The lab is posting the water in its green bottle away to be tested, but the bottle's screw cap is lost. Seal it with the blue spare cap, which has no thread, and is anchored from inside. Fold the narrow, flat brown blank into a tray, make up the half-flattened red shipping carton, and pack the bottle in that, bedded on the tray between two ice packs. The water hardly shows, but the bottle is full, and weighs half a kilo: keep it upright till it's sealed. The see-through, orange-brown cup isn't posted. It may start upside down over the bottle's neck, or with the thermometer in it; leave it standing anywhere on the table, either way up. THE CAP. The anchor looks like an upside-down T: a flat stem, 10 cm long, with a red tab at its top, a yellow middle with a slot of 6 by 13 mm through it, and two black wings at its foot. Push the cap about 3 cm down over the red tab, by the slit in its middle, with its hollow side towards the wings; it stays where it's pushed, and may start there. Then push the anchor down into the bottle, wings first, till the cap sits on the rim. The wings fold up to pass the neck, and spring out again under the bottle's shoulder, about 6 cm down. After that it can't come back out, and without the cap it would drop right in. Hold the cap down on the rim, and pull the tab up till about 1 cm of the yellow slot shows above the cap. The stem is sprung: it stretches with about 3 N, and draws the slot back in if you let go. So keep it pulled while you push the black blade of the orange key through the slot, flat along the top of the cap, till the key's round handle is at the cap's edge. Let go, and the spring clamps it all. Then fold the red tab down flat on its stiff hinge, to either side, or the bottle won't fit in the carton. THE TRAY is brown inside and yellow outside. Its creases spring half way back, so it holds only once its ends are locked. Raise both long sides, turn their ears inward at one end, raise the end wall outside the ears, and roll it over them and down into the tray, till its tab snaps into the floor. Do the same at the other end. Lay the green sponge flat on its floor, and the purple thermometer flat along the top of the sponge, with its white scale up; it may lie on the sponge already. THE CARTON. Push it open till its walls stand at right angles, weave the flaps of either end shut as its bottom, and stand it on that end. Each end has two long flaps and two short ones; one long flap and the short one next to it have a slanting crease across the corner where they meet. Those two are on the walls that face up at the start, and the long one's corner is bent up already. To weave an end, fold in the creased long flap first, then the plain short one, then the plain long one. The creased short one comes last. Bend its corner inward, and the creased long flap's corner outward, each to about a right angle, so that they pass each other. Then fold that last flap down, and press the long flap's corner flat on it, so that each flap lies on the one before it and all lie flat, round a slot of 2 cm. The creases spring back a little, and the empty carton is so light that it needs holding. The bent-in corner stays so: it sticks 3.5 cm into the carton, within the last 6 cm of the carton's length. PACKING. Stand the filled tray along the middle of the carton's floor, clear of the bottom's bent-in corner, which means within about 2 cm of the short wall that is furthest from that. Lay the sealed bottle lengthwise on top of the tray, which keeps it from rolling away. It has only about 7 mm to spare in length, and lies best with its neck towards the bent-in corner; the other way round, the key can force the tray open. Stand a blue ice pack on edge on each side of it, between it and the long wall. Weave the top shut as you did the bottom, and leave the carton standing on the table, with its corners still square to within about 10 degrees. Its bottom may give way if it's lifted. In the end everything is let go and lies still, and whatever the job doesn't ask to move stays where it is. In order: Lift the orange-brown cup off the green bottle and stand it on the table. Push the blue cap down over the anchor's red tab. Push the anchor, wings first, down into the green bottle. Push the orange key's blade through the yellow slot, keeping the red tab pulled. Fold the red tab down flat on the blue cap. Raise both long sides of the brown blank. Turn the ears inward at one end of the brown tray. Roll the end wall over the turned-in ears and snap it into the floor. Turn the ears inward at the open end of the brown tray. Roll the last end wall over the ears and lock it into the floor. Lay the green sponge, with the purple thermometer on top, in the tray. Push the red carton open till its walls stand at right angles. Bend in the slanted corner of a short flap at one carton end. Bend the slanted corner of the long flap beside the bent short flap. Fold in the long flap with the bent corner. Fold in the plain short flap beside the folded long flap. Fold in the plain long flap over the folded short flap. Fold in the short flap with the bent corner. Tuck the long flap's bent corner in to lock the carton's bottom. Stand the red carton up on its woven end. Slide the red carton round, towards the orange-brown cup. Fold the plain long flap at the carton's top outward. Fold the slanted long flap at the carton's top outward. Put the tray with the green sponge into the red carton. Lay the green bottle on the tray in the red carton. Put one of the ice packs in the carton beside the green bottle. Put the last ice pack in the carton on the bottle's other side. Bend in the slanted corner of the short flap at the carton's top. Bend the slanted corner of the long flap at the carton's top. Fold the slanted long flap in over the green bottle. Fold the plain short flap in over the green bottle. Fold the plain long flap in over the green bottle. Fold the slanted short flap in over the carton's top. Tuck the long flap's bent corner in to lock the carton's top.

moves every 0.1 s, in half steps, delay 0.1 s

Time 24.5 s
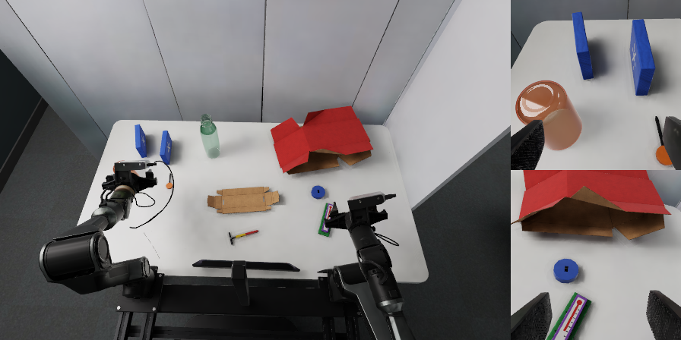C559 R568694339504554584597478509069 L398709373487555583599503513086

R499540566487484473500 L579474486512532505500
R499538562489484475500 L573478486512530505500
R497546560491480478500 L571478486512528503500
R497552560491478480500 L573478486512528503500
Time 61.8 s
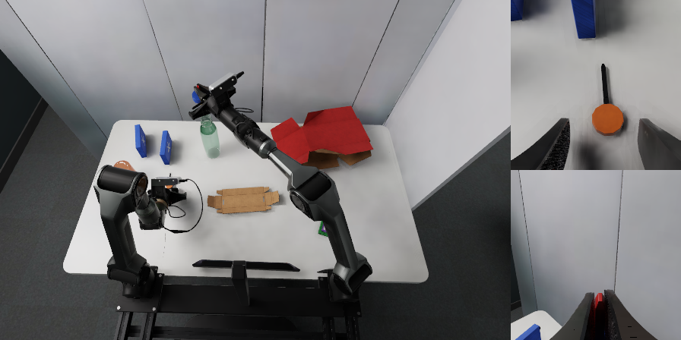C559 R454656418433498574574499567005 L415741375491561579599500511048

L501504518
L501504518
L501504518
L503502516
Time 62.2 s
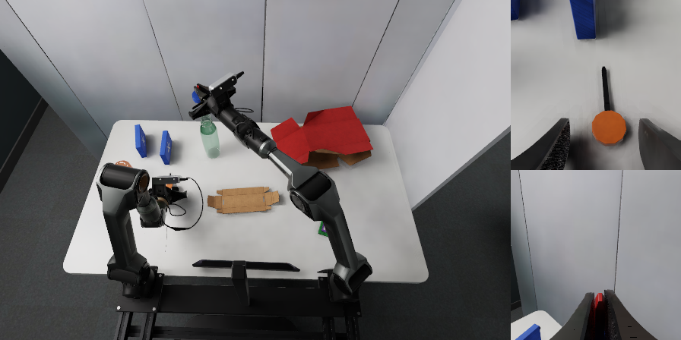C559 R454656418433498574574499567005 L415743377491561579599500511048

L502498510
L502496506
L502496504
L502496504
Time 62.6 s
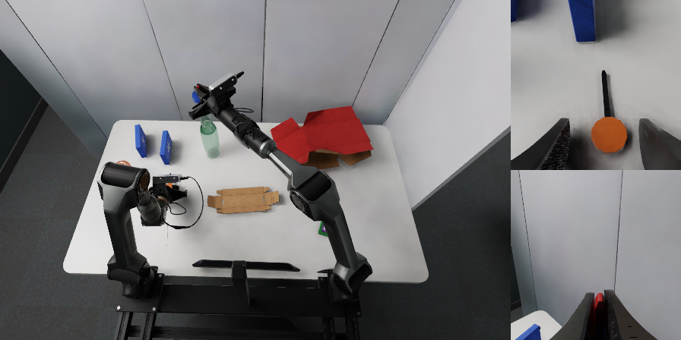C559 R454656418433498574574499567005 L415743379491560579599499511048

L502496504
L504496504
L502498502
L502498502
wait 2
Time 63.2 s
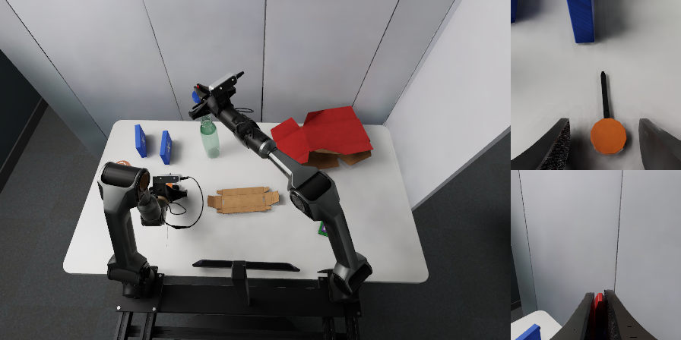C559 R454656418433498574574499567005 L415743379492560580599499511048

hold
hold
L502498502502500500460
L502498500502500500460
L502500500500500500467
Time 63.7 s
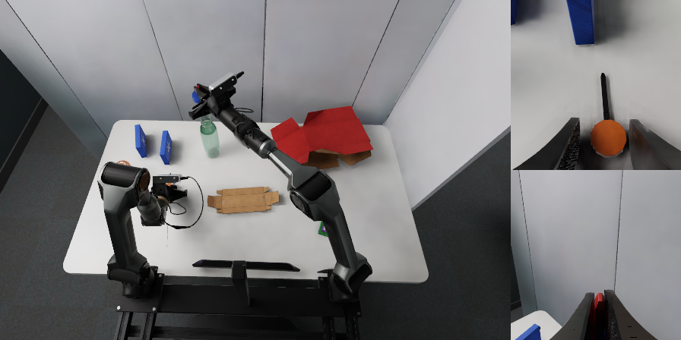C559 R454656418433498574574499567005 L415743379492559580599500511029

L502500500500500500477
L502500498500500500477
L502500498500500500477
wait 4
R500508500 L504472502498502502490
R500514500 L504442506498504504490
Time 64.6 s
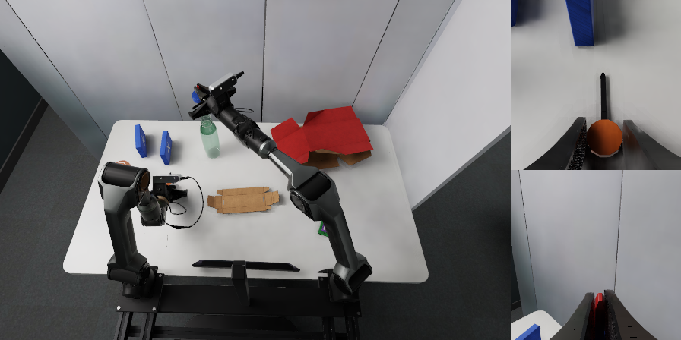C559 R454656418433497574574499567005 L415742379492559580599499510024

R500520500 L506420508496506506490
R500526500 L513418517492512510490
R500528502 L519422525489518513490
R500528502 L525424529485522515490
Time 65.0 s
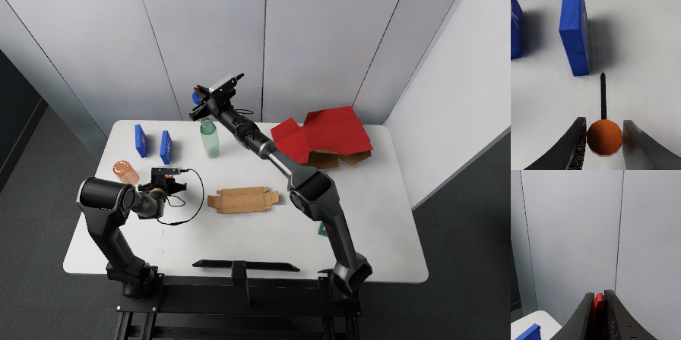C559 R453657418432497574574499568005 L417730382494560580600503505024

R500522500 L525426529483526511490
R500516500 L525426529482528507490
R502510500 L521434523484524503490
R500508500 L525432523484526507490
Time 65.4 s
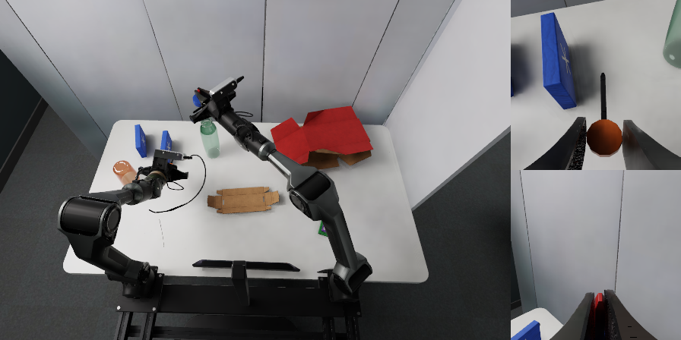C559 R453659418432497574574499568005 L422718388502566575599507491024

R500508500 L517454513490516506490
R500508500 L506472504494508504490
R502508500 L498488498
R500508500 L496492496
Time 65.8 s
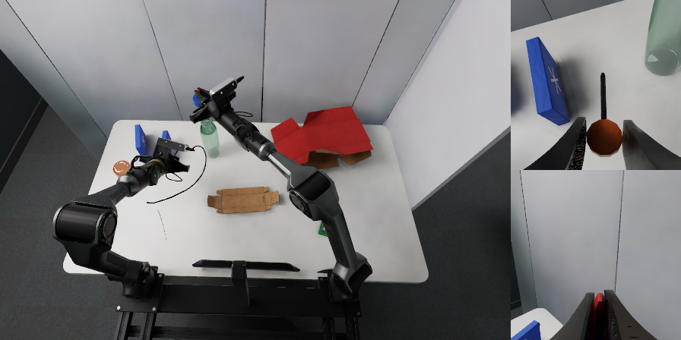C559 R453659418432497574574499568005 L425712390507570571598509482024

R500508500 L496490500
R500508500 L496488500
R502508500 L494488500
R502506500 L494488500
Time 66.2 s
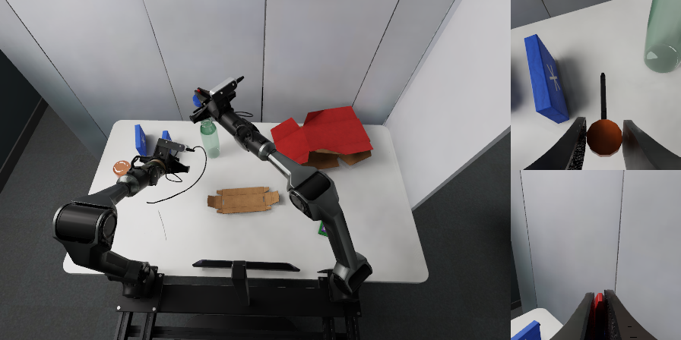C559 R453660418432497574574499568005 L425712390507570571598509481024

R502508500 L496488500
R500506500 L496488500
R500506500 L496488500
R502506500 L496488500
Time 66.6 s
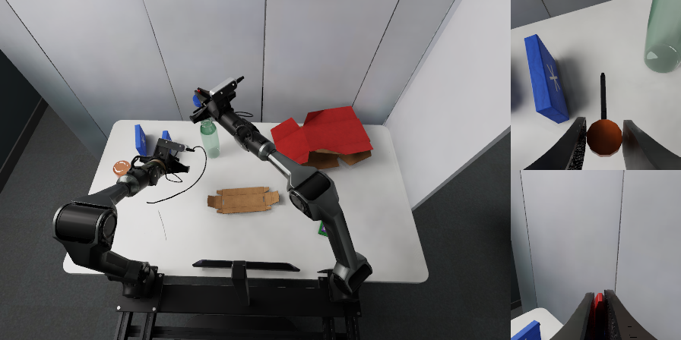C559 R453660418432497574574499568005 L425712390507570571598509482024

R500506500 L496488500
R500506500 L496488500
R506510500496504500496 L496474506498506502490
R506510500 L500466510500512498490
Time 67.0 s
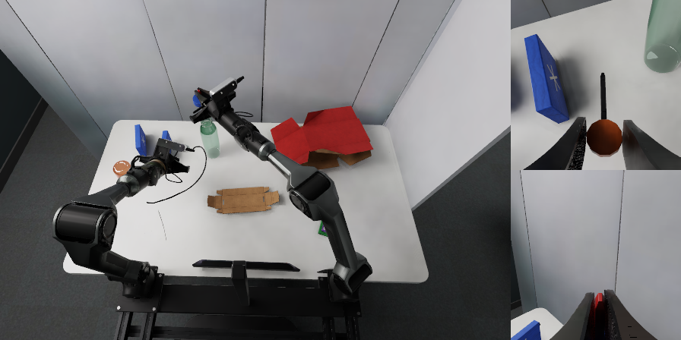C559 R453660418433497574574499567005 L425712390507570571598509481024

R508512500496504500496 L507448516500524494490
R504504496 L513436521499532488490
R502500496 L521424525499542486490
R502494496 L531418527501548486490
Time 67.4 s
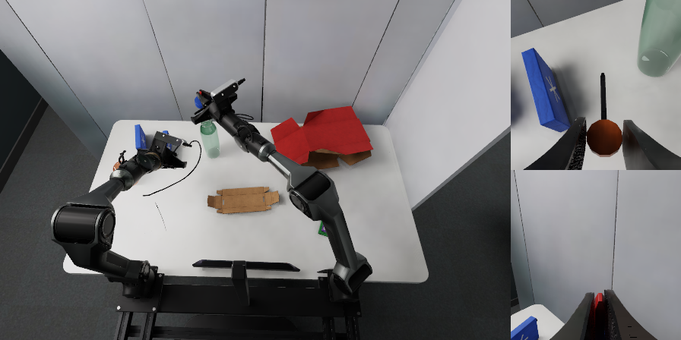C559 R454662419434499575575500566005 L426706393516571568596506471024

R502492494 L533428522501550488490
R500494494 L533440516501550488490
R500494494 L531446515503548488490
R500492494 L522462507504534490490
